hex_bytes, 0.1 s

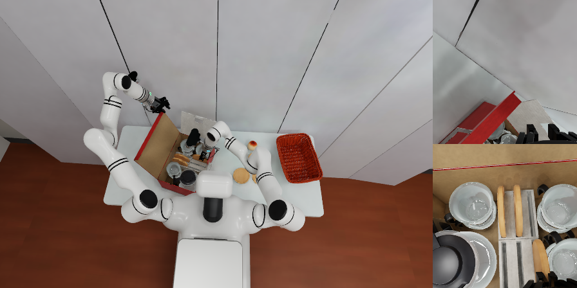R -72 1233 556, -24 97 8, 33 0 94, 7. L -234 964 681, 32 90 29, 78 -42 47, 22. Camera 1355, 1 89 46, 100 -1 0

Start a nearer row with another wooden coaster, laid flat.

82C7FF72B800800800FFF800800800800800800A42
